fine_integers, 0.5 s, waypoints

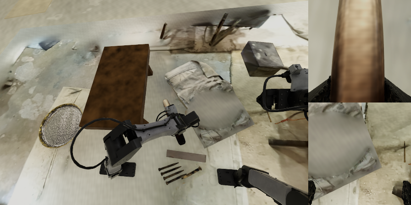R 276 -350 307, 45 2 -89, 0 -100 -2, 94. L 285 11 28, 49 15 -86, 37 -93 4, 49. Camera 47 15 765, 43 14 -89, 6 -99 -13
27629,-35040,30746,-30401,80,-7186,9400,28460,1068,2782,-29171,-5757,-8193,4921

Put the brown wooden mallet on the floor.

27625,-35036,30752,-30399,81,-7188,9400,28241,2254,1754,-28755,-5682,-8338,3025
